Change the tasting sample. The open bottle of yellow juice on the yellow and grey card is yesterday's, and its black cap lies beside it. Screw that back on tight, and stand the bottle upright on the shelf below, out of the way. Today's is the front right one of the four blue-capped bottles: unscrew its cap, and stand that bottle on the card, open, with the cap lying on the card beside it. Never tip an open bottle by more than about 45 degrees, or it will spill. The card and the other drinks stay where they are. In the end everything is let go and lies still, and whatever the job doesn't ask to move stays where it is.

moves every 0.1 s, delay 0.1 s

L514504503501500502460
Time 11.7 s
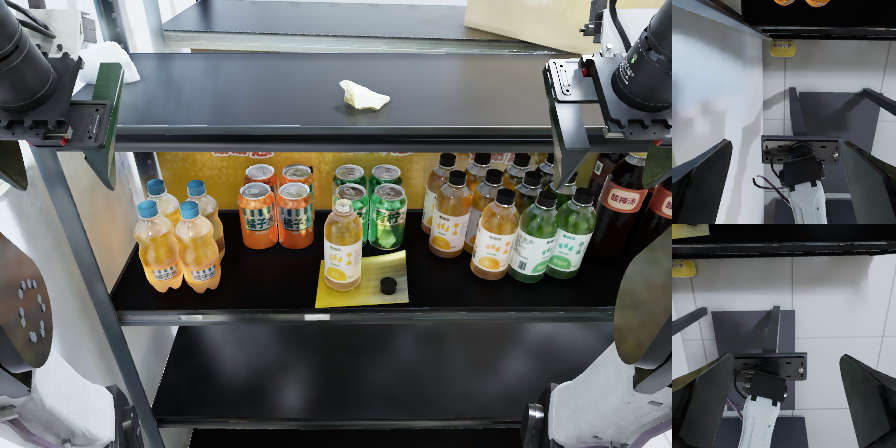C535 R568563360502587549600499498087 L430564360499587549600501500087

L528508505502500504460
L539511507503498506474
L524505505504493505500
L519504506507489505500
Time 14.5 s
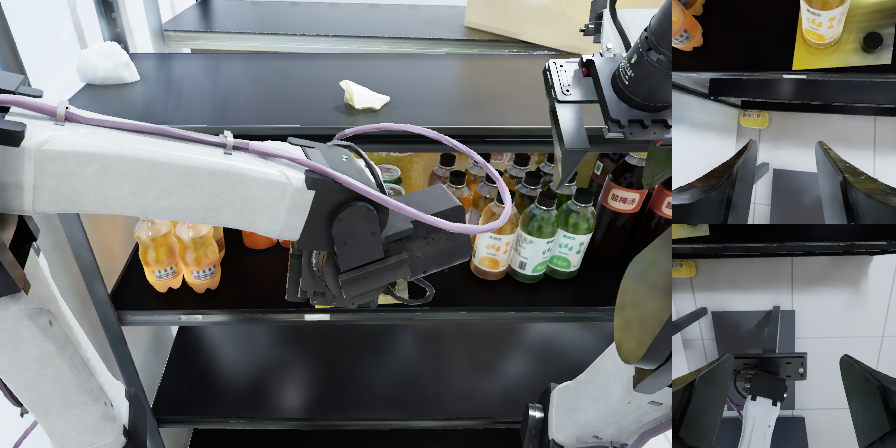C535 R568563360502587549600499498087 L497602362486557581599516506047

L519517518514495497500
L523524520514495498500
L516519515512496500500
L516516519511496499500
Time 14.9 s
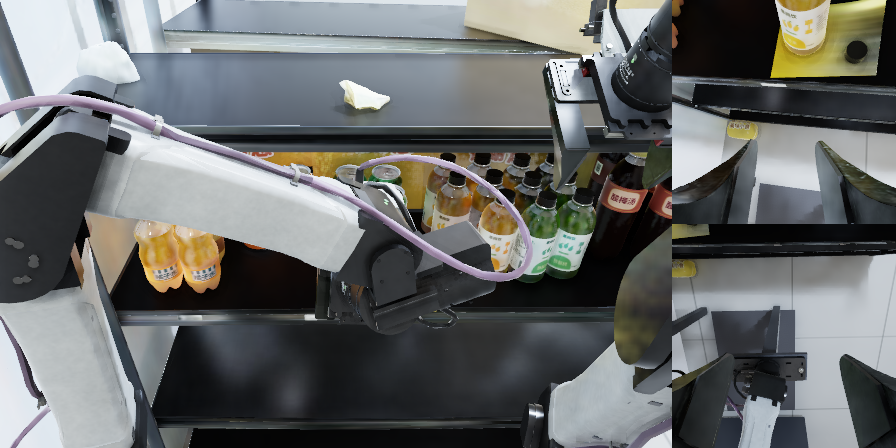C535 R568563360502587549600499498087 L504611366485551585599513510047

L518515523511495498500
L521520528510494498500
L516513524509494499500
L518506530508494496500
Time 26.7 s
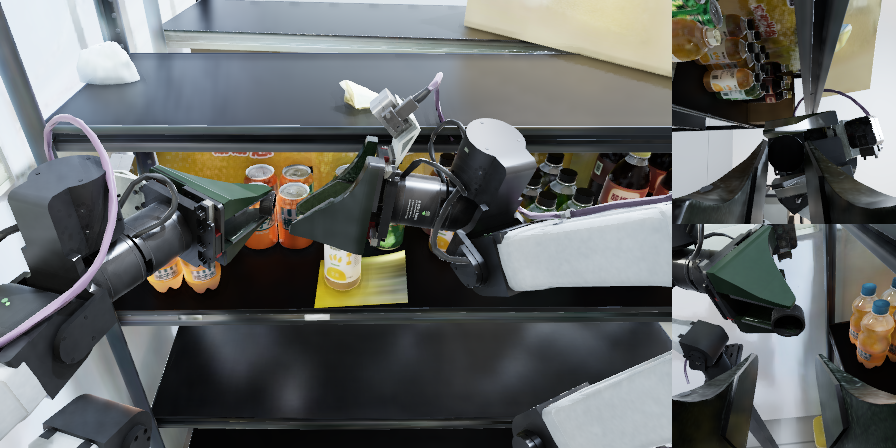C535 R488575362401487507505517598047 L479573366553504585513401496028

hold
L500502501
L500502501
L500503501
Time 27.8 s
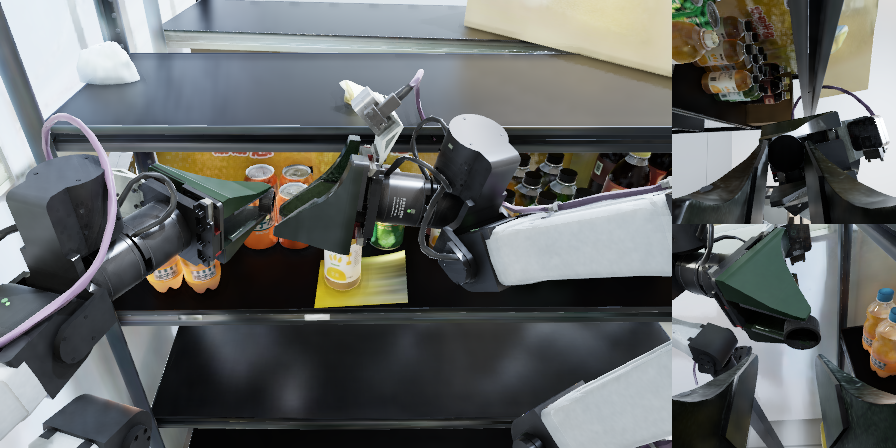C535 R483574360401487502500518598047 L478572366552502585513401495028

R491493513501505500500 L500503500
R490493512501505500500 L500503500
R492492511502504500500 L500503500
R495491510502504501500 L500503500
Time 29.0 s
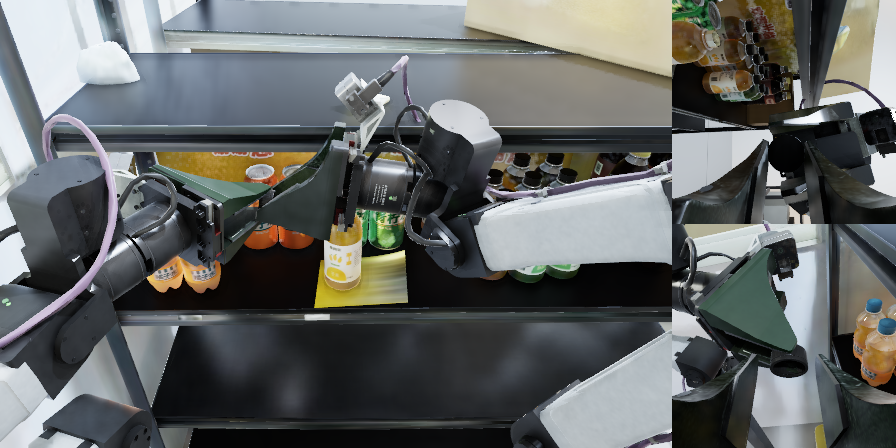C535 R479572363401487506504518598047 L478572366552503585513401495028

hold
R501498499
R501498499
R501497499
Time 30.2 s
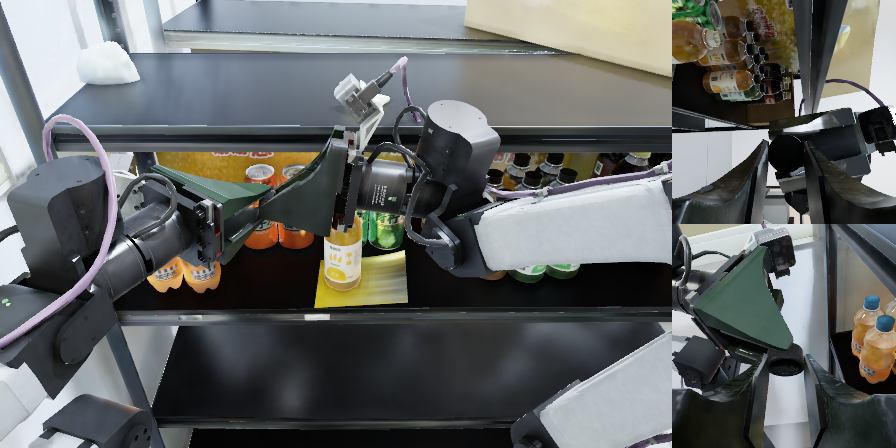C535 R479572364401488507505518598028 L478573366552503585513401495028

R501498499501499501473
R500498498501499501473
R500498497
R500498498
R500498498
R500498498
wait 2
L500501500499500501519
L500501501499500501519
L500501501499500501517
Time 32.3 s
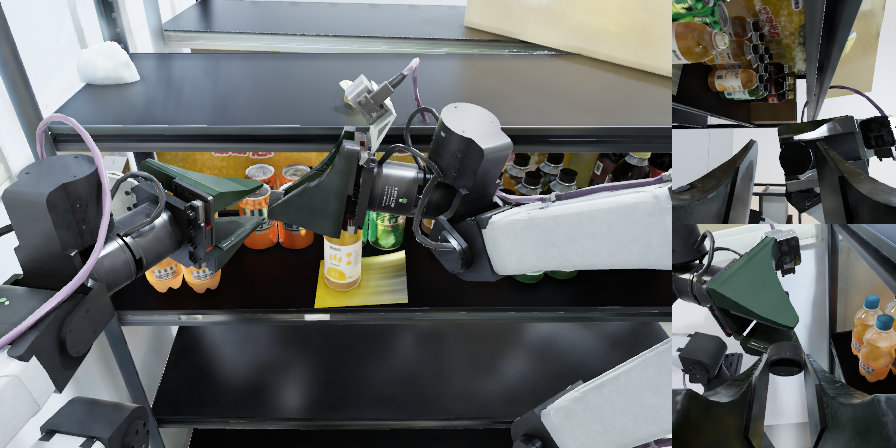C535 R483572363401487507504517598028 L475574366553506584513401499046

R522507461507486490490 L518492455500536494500
R517513455506484488490 L523492453499537494500
R510517466501487489490 L520493462500530495500
R510517467500487490490 L518493466500527496500
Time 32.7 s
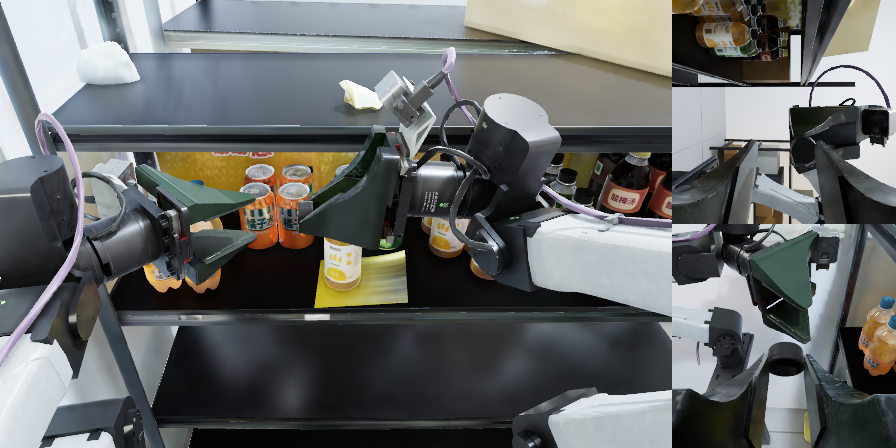C535 R490570352400492494494505600028 L476574358573505568508400499046

R510515467500487491490 L516494469501524496500
R511510464501487492490 L514495472500521496500
R508504474501491495490 L515496471500522496500
R505503486499494496490 L516498472499521496500
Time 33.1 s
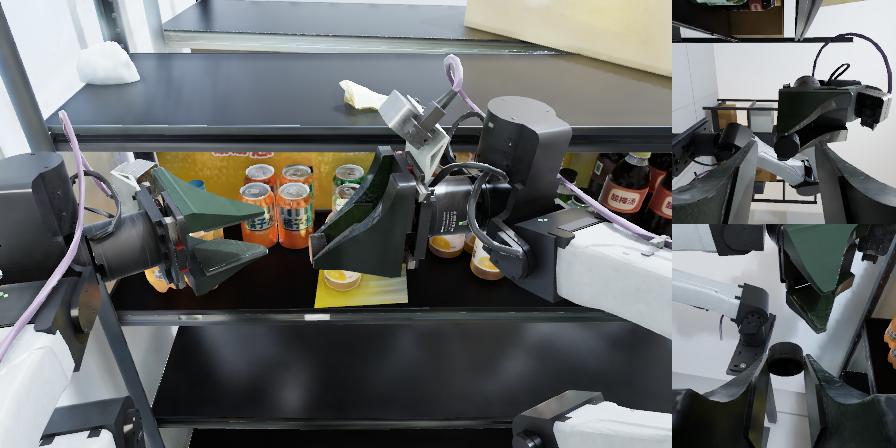C535 R494572342401499484484502599028 L480572351585503552505400498046

R502505495497497497490 L515501474498520496500
R500503498497498497490 L510503482498514497500
L507504486498512497500
L507504487497510498500
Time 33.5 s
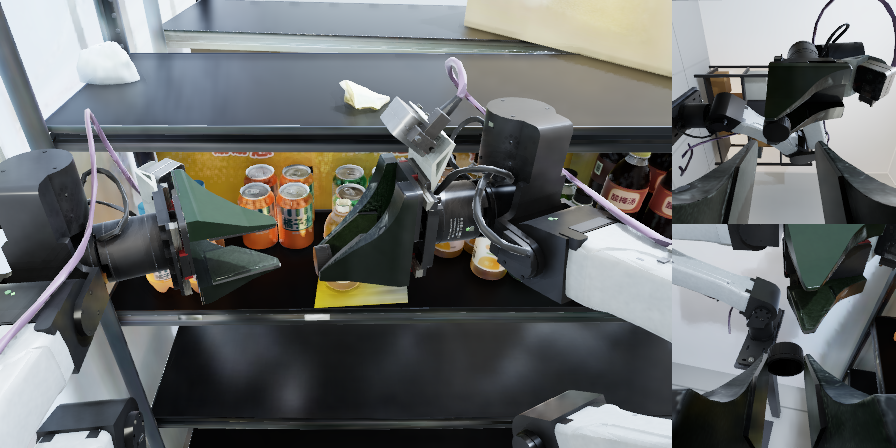C535 R495573340402501481481502598028 L484571345593501537502400498046

L507505487497511498500
L507505487497510498500
L506506489497509498500
L506506488497509498500
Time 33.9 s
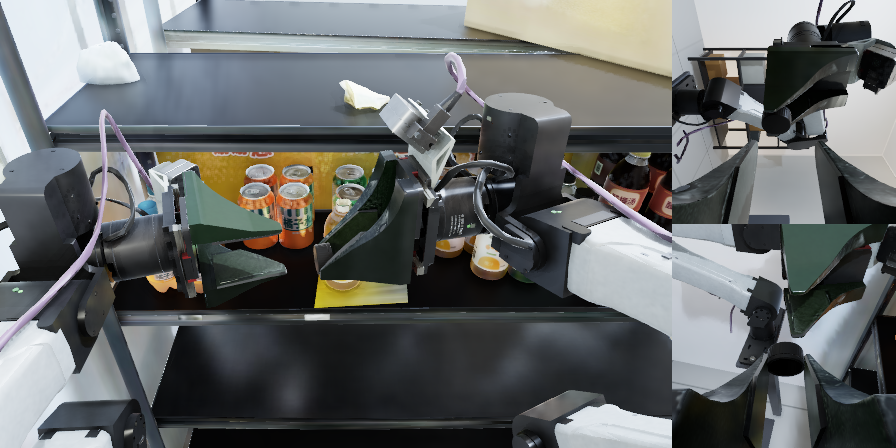C535 R495573339402502480480503598028 L486571342596500528500400499046

L505505489497508498500
L503505492498506498500
L502505495498504499500
L501505496498503499500
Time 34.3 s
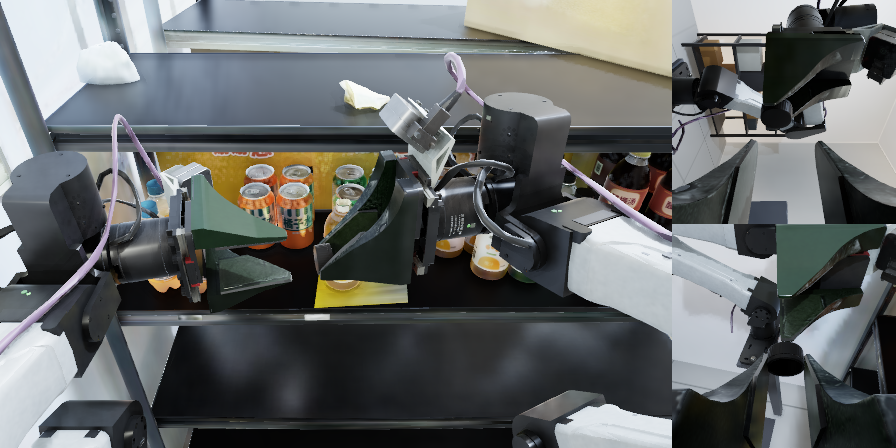C535 R495573339402502480480503598028 L488571339597499522499400499046

L501505496498502499500
L501505496498502499500
L501506496497502500500
L501505497
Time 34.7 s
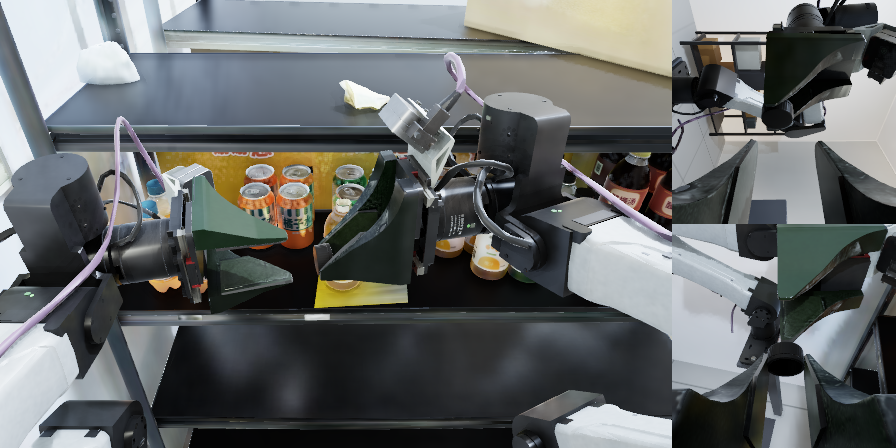C535 R495573339402502480480503598028 L488572339598498521498400500046

L500502497
L500502498
L500502499
L500502500
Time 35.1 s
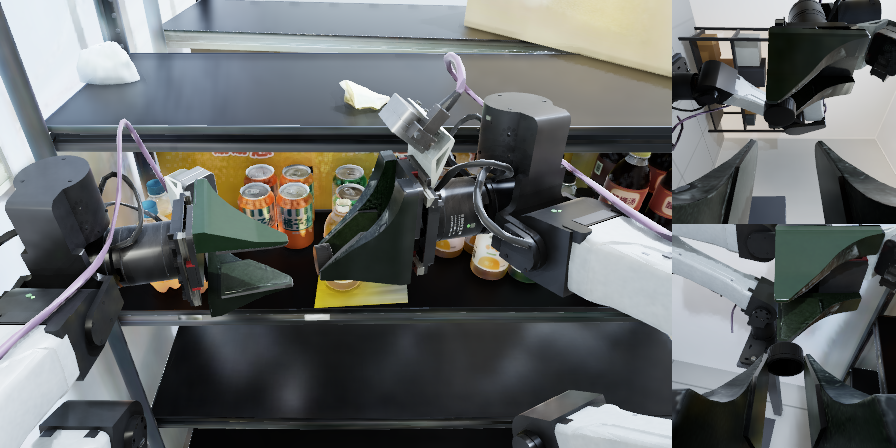C535 R495573339402502480480503598028 L488572339598498520498400500046

L500502500
hold
hold
hold
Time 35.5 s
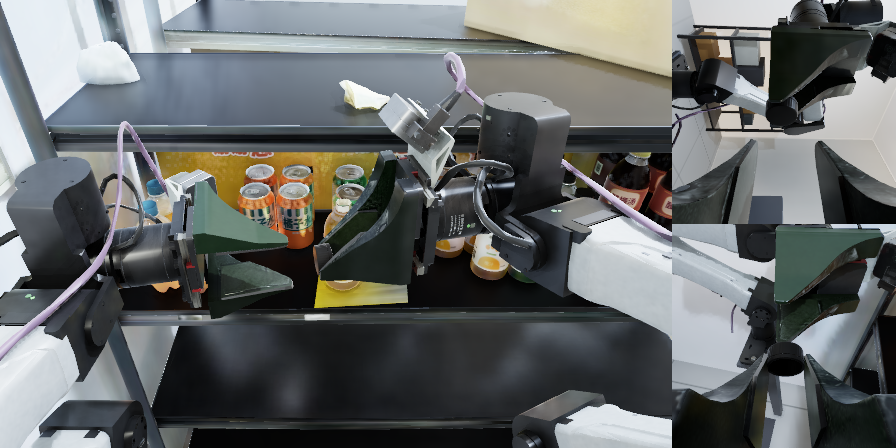C535 R495573339402502480480503598028 L488572338598499520498400502046

hold
hold
L507501502
L512501503
L515501505
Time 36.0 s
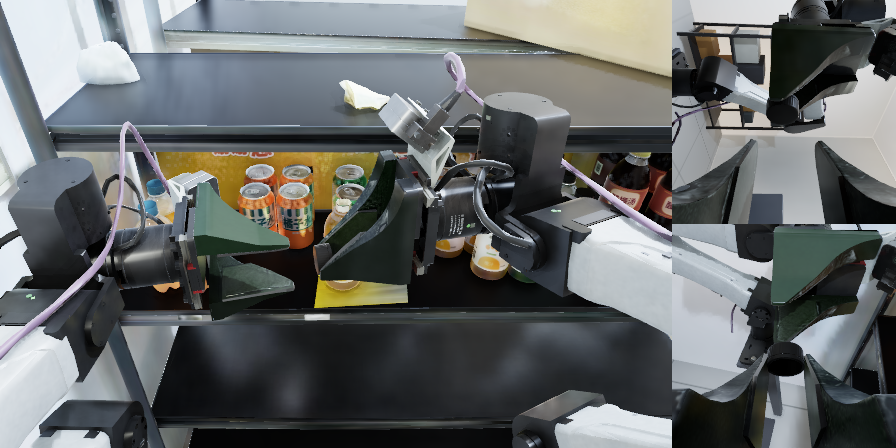C535 R495573339402502480480503598028 L489573337598499517499400502046

L512501512500495500500
L510501515500493500500
L509500515501493499500
L509499514502494499500
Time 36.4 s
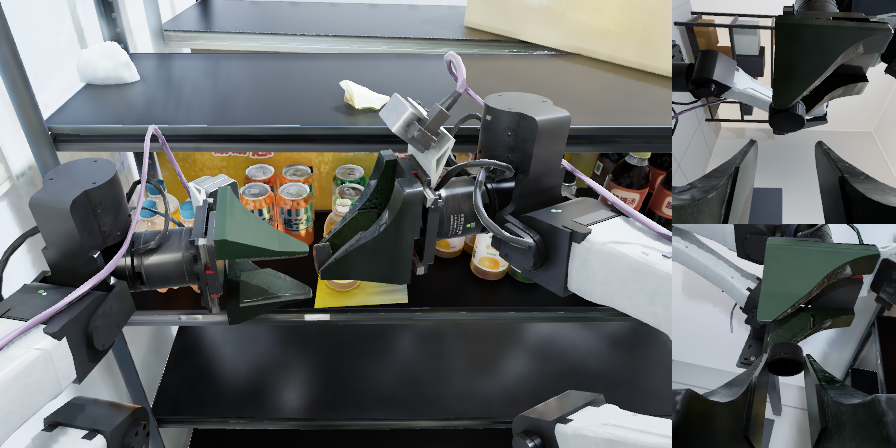C535 R495573339402502480480502598028 L493573336599499515499400503046

L509498514502494499500
L508496513503495499500
L505495512504495499500
L502494511504495499500
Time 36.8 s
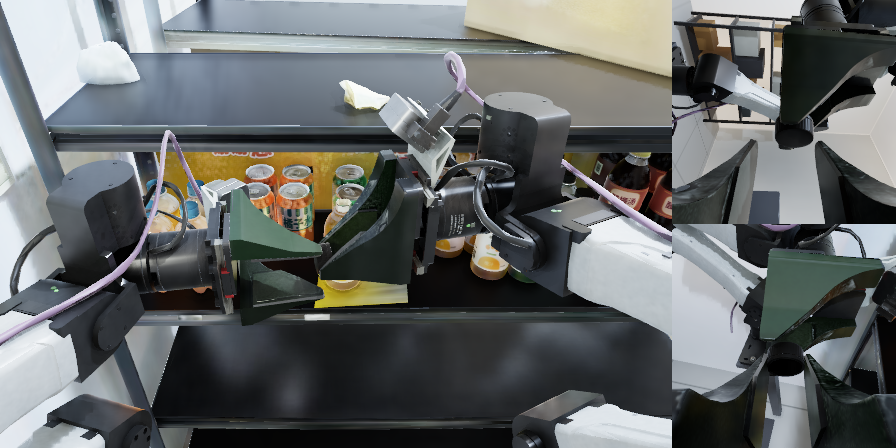C535 R495573339402502480480502598028 L496575338599500515499400506046

L501493509505495499500
L501493508505496499500
L501493507505496499500
L500492506504497498500
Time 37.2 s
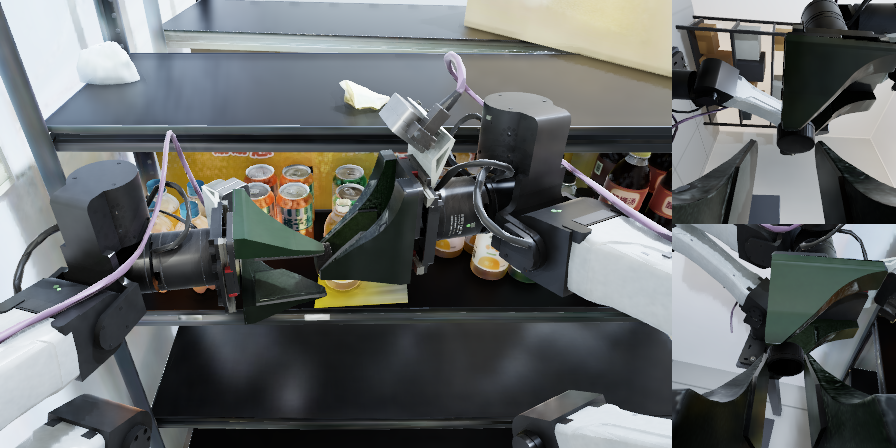C535 R495573339402502480480502598028 L496575338599501517500400505046

L500492505504497498500
L500493504503498499500
L500495503
L500496501
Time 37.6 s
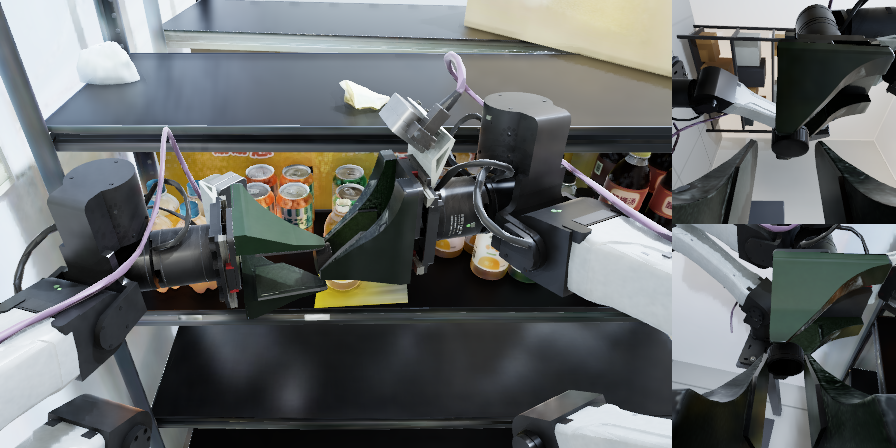C535 R495573339402502480480502598028 L496574340598499520499400502046

L500496500
L500496500
L500496499
L500496499
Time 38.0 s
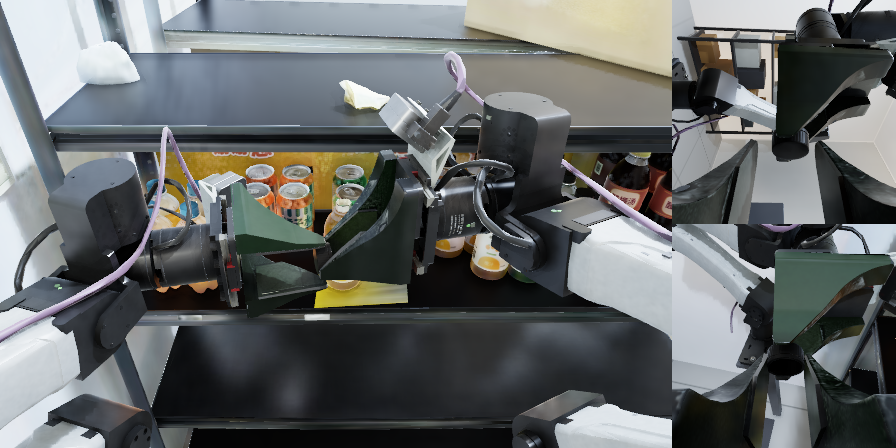C535 R495573339402502480480502598028 L496574340598499520499400502046

L500498499
hold
hold
hold
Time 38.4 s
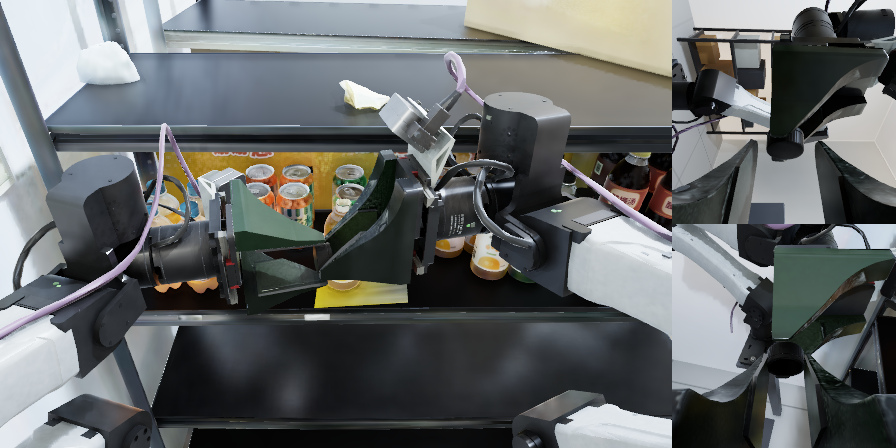C535 R495573339402502480480502598028 L496573340598499520498400501046

L500501500500501500460
L500501499500501500460
L500500499499501500471
L500500499500501500473
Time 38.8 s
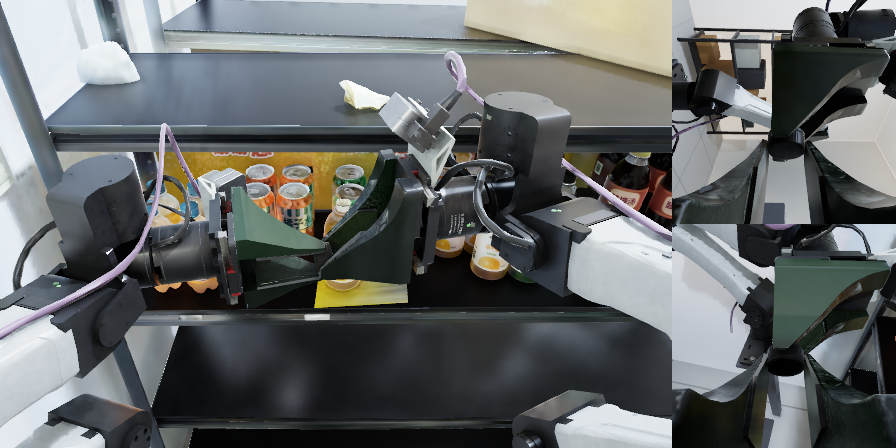C535 R495572339402502480480502598028 L496573340598499520499400501028

L500500500500501500472
L500500499500501500472
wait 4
R500501500500500500540
R500501500500500500540
R500501500500500500540
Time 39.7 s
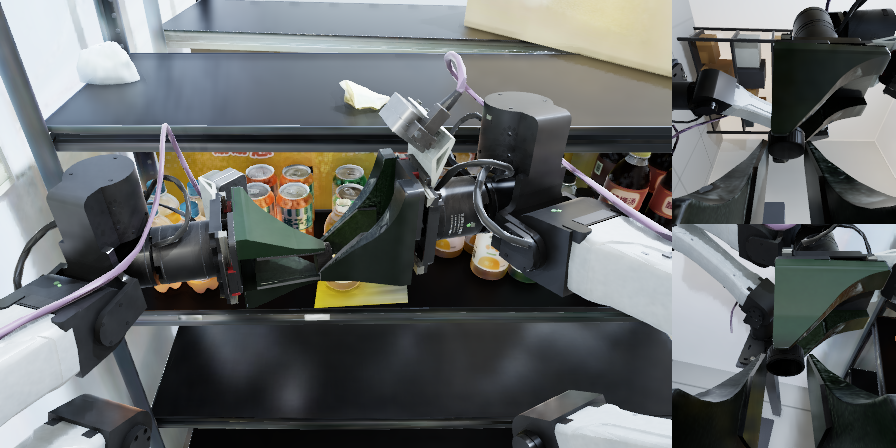C535 R495572339402502480480502598049 L496573340598499520499400501028

R500501500500500500522
R500501501500500500518
R500501500500500500509
hold
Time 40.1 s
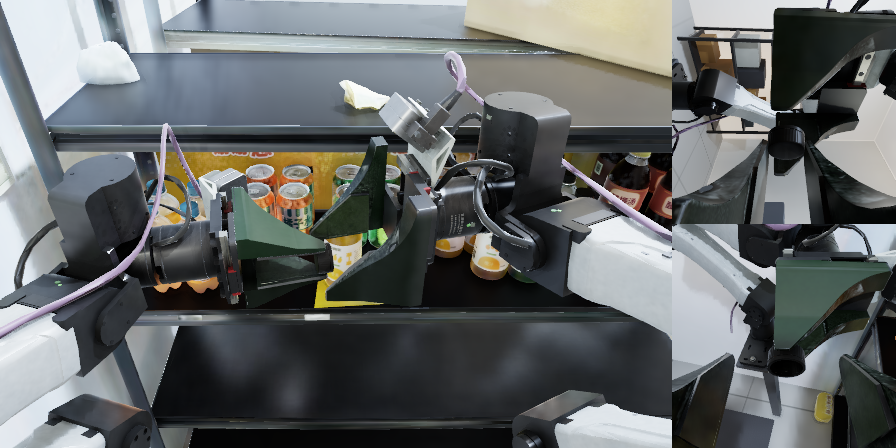C535 R495572339402502480480502598086 L496573340598499520499400502028

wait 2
L490500498
L480500496
R499509507499508500500 L475499506493494500490
R498518514498516501500 L475499514485491500490
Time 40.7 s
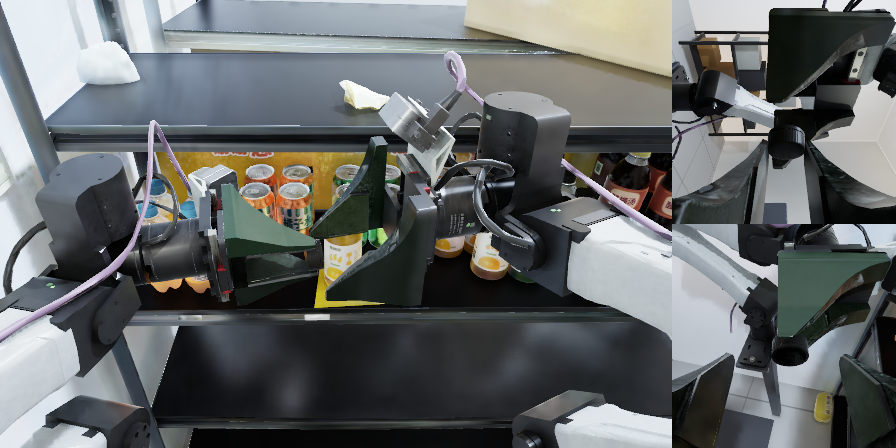C535 R495572339402502480480502598087 L494573341598498521498400500028

R499525520497523500500 L482501520477489499490
R501522525497528501500 L487502525472488498490
R505515528499530500500 L490506527470487498490
R509516531499531499500 L490509531468485499490
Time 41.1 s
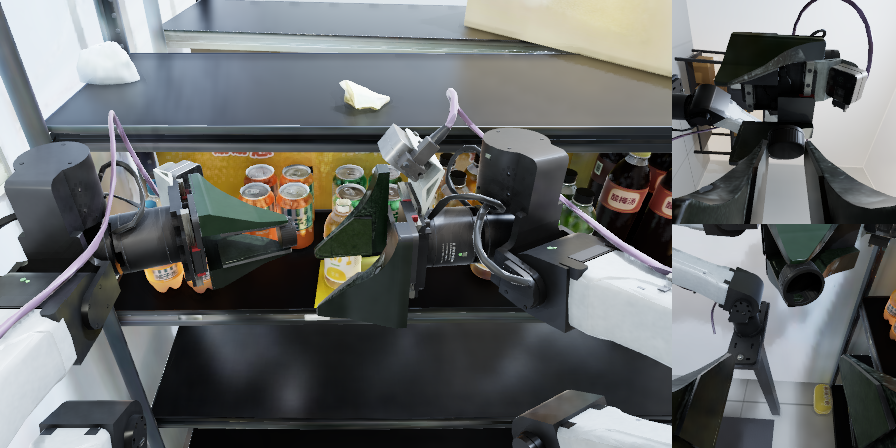C535 R494581343400503497497506600087 L487569346594501533497401511028

R510519535498532498500 L489512533468482500490
R511526536496532496500 L489515533468480501490
R509531539495532495500 L488520531468480503490
R508532541495533494500 L486523530469480504490
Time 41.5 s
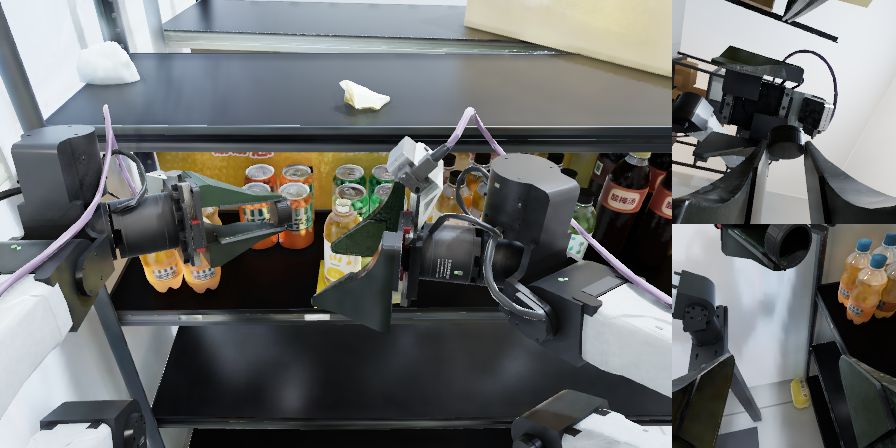C535 R496585350403503523523505597087 L485569354589510544494406533028

R506531543497533494500 L485526528468480505490
R505530545498534495500 L484529525468480505490
R504528546499535496500 L483530520469480506490
R504522544502536498500 L482531516469481507490
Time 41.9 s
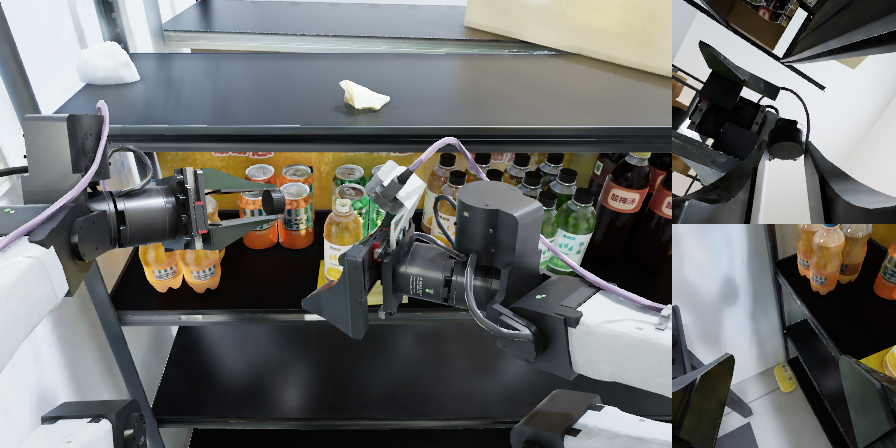C535 R495597359412514546547508588087 L482572362580525554490416554028

R505515541504536501500 L481532512469481509490
R506510539505537503500 L481534509469482509490
R509506537505537505500 L480536504469483510490
R510504534505537507500 L480537499469484511490
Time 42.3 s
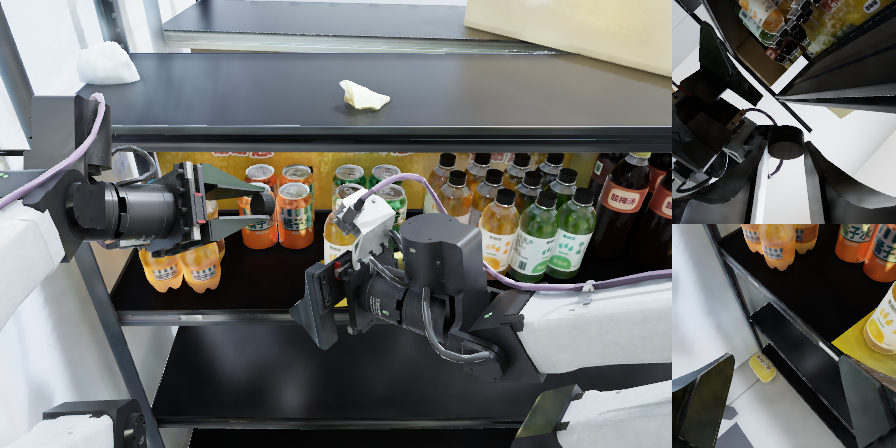C535 R493608366426522564566505575087 L478576366570541558486428568028

R512500532506537508500 L479536494469484512490
R513501529505537507500 L478535491469485513490
R514499530505537507500 L477534485469486514490
R512496533505537507500 L477534481468487514490
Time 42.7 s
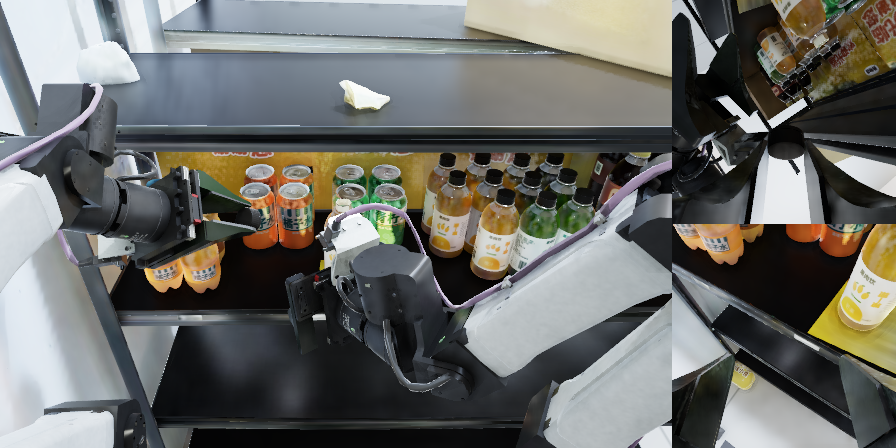C535 R493617372448525582585501553087 L473582367557561555481444581028

R512494536506536506500 L476533476468488515490
R514497536505535504500 L475531472468488516490
R515501533504532502500 L475528469469490516490
R516503529504529502500 L477525467471491515490
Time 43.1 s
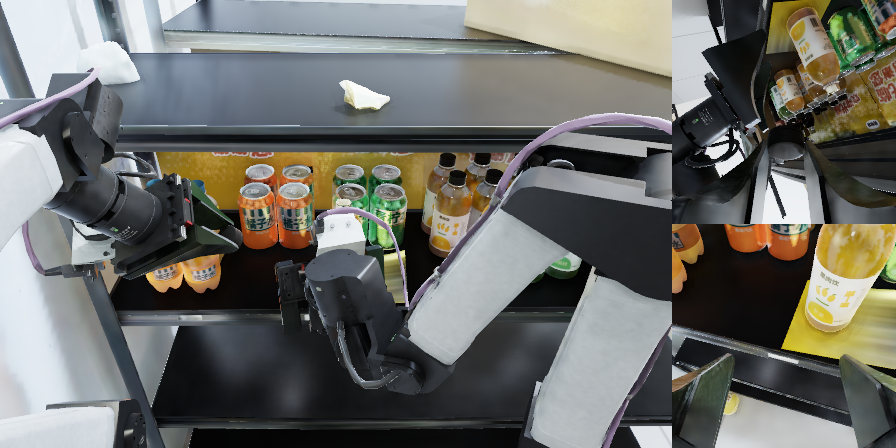C535 R494621381478523595597499522087 L466589365541581543477464590028

R517506523503525500500 L480523468474493513490
R516505515503519500500 L485518472480495510490
R516505513503517499500 L490515477484497507490
R516506512503516499500 L494513481488498504490
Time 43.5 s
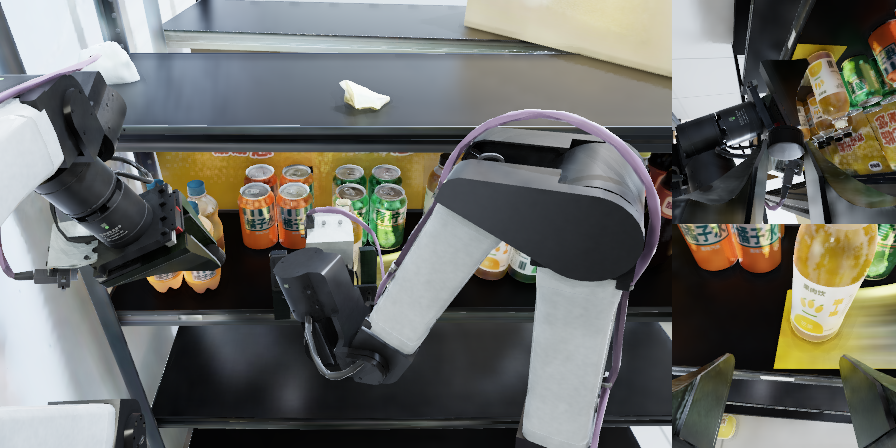C535 R495623387495520598600499505087 L461592361530590532474476593028

R514506513503515500500 L496511484490499503490
R513504512503514500500 L497510485491499502490
R513503512503514501500 L497510486491499502490
R512503512504514501500 L498509487492499502490
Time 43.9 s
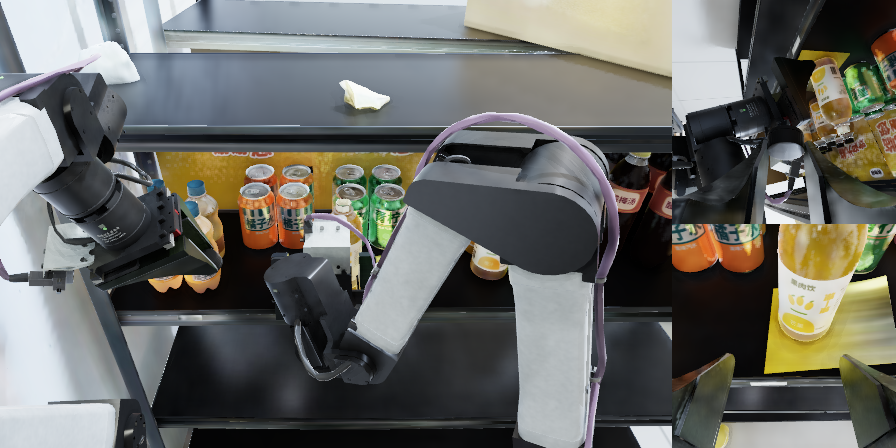C535 R496625389504520598600497497087 L461593359529591529474478594028

R512504511503513500500 L498507490493499501490
R512502508503511500500 L499505493495500501490
R511499507503509501500 L500503496
R511498506502508500500 L500502499
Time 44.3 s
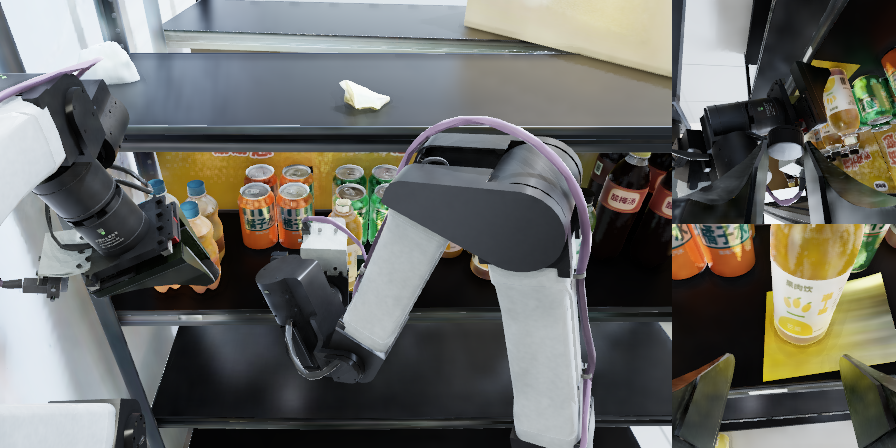C535 R497627390510518598600498490087 L460594357527593524473484595028

R510499505502507500500
R509499505502507500500
R510500505501506499500
R508500504501505500500
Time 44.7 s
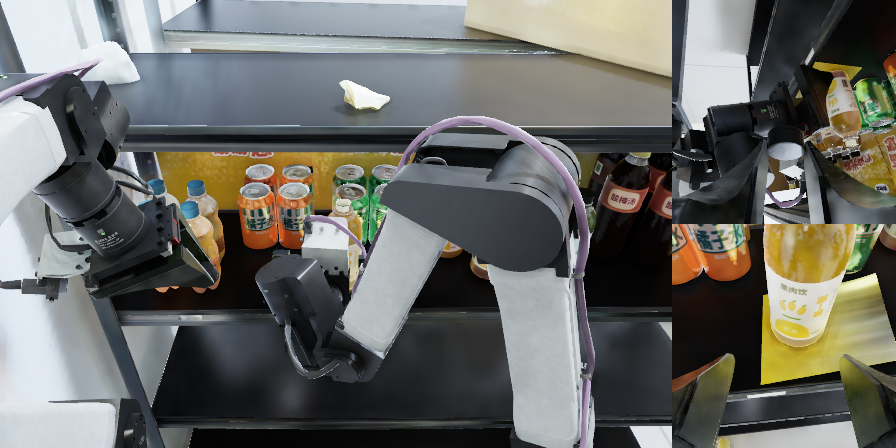C535 R498627391513517598599498488087 L460595356527594523473485595028

R506500502501503500500
R502500501
hold
hold
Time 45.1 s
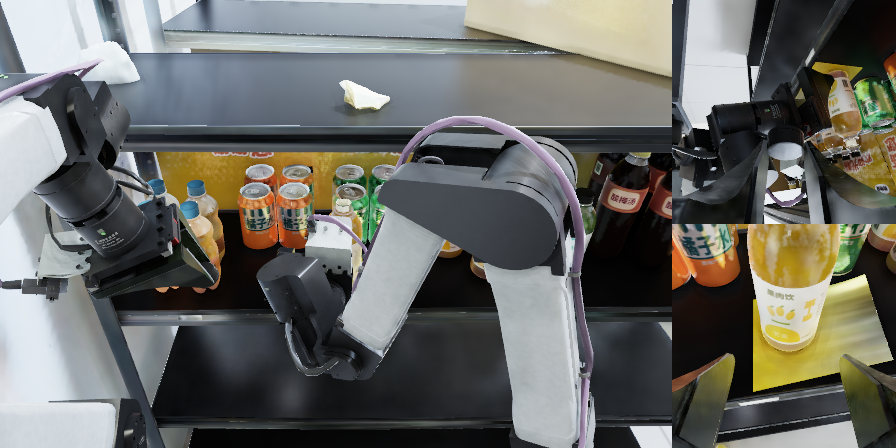C535 R500627392516516597599498484087 L460595356527594523473485595028

hold
hold
hold
hold
hold
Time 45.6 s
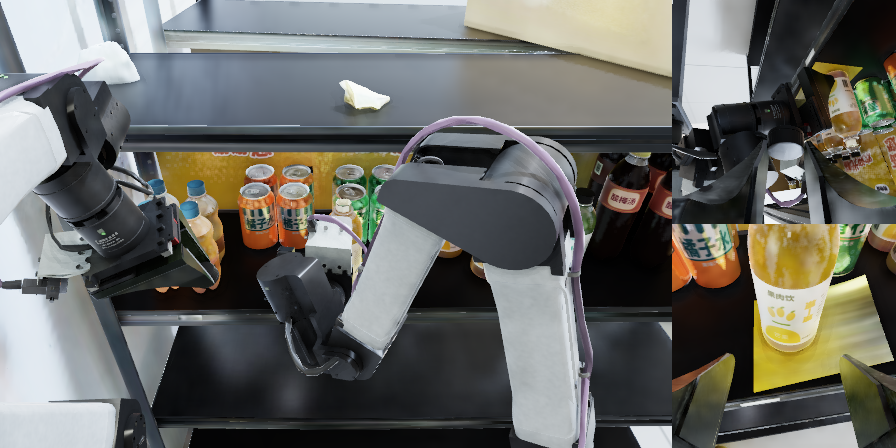C535 R499626392516516597599499484087 L460595356527594523473485595028

R502505514502503499500
R504509525504505498500
R505510525504505498500
R505505522505505498500
